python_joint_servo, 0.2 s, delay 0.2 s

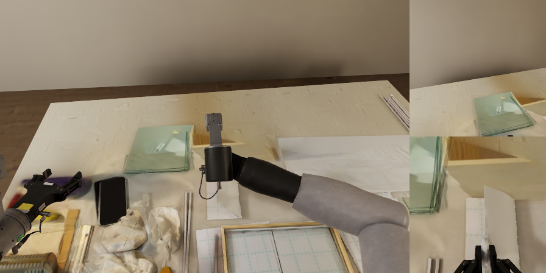R joints 87 20 -85 -80 137 24 -77, 592 -42 88, 59 -4 -81, -6 -100 0, 9. L joints 8 53 -34 -129 -72 54 4, 469 326 256, 94 -25 -25, -26 -97 0, 70. Camera 6 17 780, 73 -3 -68, -7 -100 -3
right.servo_j([1.510, 0.355, -1.483, -1.401, 2.395, 0.415, -1.345])
right.gripper.move(0.009)
left.servo_j([0.132, 0.928, -0.591, -2.255, -1.261, 0.934, 0.066])
left.gripper.move(0.070)

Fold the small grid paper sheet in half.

right.servo_j([1.438, 0.257, -1.534, -1.317, 2.311, 0.346, -1.282])
right.gripper.move(0.004)
